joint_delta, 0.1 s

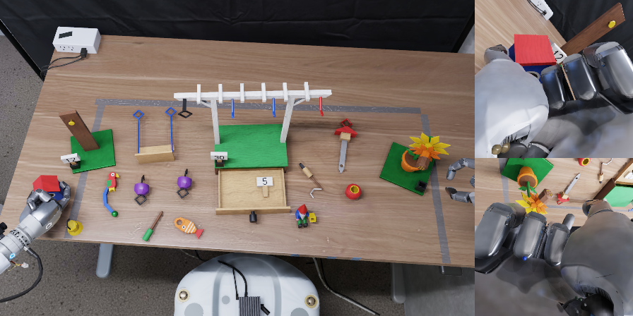R joints -132 -60 68 -111 15 15 27, 399 -424 281, 12 52 -85, -95 30 4, 20, tips -45 -151 233, -41 -176 233, -20 -146 137, 1 -146 132, 19 -154 122. L joints 77 59 8 -53 126 45 52, 426 578 53, 91 39 -17, 39 -92 0, 64, tips -42 133 235, -42 209 236, -8 146 136, 12 148 131, 31 153 121. Camera 26 25 1133, 43 2 -90, 5 -100 0

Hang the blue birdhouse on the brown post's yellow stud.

R500500500500500500500501t500499500i500500500 L502502500497505501494462t503508499i503493500m500500500r500500500
